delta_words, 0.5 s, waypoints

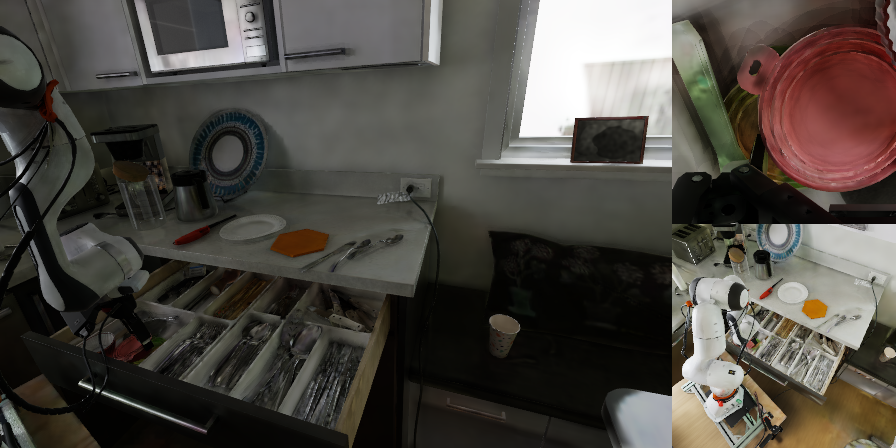R -545 593 684, 13 99 8, -75 4 66, 84. Camera 448, -2 38 92, 100 6 0

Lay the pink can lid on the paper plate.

R right 30 up 82 away 25 close 40
